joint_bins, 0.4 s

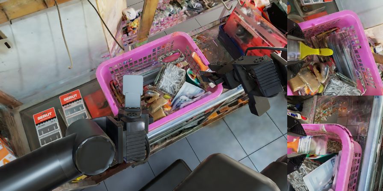R joints -87 -108 73 -146 41 -43 59, 335 -337 193, 59 -6 -81, -1 100 -8, 35. L joints 66 148 77 -130 151 20 65, 363 -46 189, 42 -27 -87, -58 -81 -3, 44. Camera 179 48 840, 30 -21 -93, -58 -82 0

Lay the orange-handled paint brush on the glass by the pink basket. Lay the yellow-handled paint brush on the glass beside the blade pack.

128 128 128 128 128 127 128 45 126 101 128 116 110 143 112 64
